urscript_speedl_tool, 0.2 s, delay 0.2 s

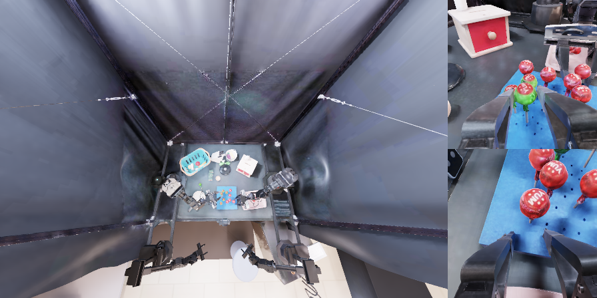R 139 1216 83, -78 60 -17, -22 -1 98, 31. L 9 1151 140, 88 16 44, 45 -2 -89, 26. Camera 1246, 3 90 44, 100 -3 0

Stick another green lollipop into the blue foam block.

speedl(in_tool([0.000, 0.000, 0.000, 0.00, 0.00, 0.00]), a=5) # right
rq_move(129) # right
speedl(in_tool([-0.019, -0.001, 0.002, 0.00, 0.00, 0.00]), a=5) # left
rq_move(223) # left
